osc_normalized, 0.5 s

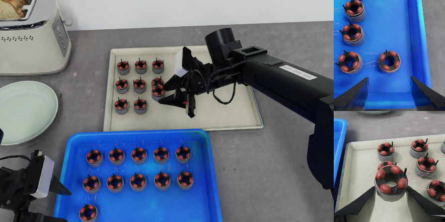R 514 -8 60, 11 83 -54, 99 -14 -1, 35. L 256 198 64, -3 -60 -80, -100 3 2, 48. Camera 74 14 604, 58 -4 -81, -7 -100 0

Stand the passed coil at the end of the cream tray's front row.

[0.003, 0.001, -0.004, 0.000, 0.000, 0.000, 0.54, 0.004, 0.004, 0.001, -0.004, -0.001, 0.001, -0.09]
